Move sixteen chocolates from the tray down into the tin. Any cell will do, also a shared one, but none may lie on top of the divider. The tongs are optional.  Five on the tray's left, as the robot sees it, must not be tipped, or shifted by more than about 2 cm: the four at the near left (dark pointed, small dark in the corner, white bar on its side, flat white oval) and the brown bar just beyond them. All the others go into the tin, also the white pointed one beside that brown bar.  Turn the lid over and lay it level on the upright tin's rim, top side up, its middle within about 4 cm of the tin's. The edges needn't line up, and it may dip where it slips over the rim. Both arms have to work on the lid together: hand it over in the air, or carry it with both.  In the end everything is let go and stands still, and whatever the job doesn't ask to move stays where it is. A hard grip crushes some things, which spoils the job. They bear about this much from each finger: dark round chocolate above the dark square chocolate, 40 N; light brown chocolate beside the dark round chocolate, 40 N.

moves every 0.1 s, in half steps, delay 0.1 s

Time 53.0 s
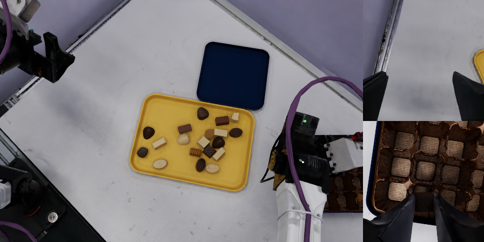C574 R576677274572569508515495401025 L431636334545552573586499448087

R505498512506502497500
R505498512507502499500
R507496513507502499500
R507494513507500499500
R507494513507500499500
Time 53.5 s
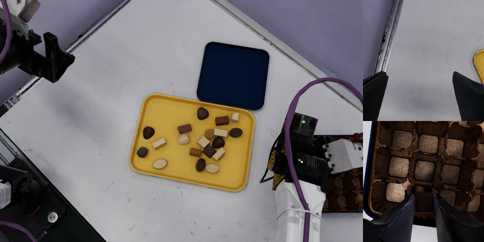C574 R576678274572569507515495401025 L431636334545552573586499448087

R507494513506500497500
R507494513507500499500
R507494513507500499500
R505494512506500497500
R507494513506500497500
R507494513507500499500
R507494513507500499500
R507494513506500497500
R507494513507500499500
R507494513507500499500
R507494513507500499500
R507494513507500499500
R507494513506500497500
R505494512506500497500
R505494512506500497500
R504492510506500497500
R504492510506500497500
R502492509
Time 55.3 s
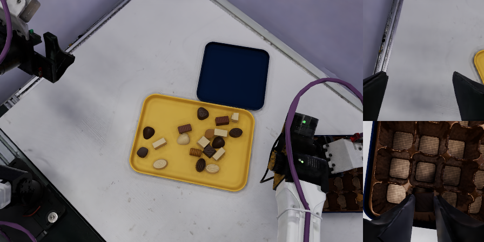C574 R576678274572569507514496401025 L431636334545552573586499448087

R502492509
R501492507
R501492507504500499514
R501492507504500499506
R501492507
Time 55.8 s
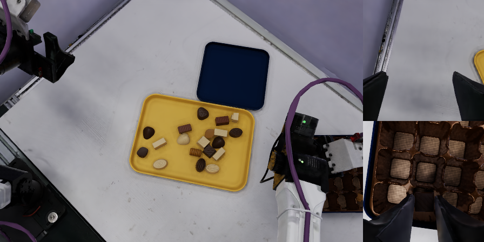C574 R576678274572569508514496401029 L431636334545552573586499448087

R503492506
R501492507
R503492506
R501492507
R502462509510500496500
R502434511517500495500
R502404511523500492500
R504376513527500491500
R495356515527500491500
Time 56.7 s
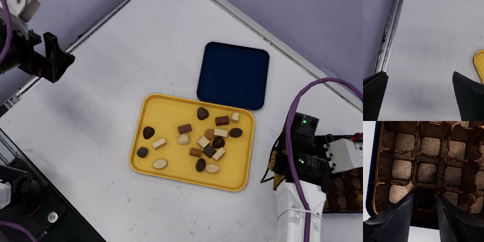C574 R576677274572569508514497401031 L431636334545552573586499448087

R487348518523500492500
R462368527516498491500
R440396526509494489500
R415438526502490487509
R403470527496486487509
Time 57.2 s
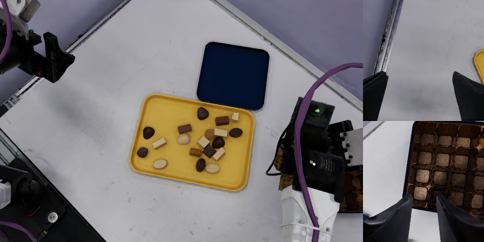C574 R574658280575564517515508401032 L431636334545552573586499448087

R407482532495484488507
R418488535495484488500
R426500535495484488500
R428514534493482490500
R425526534492480491500
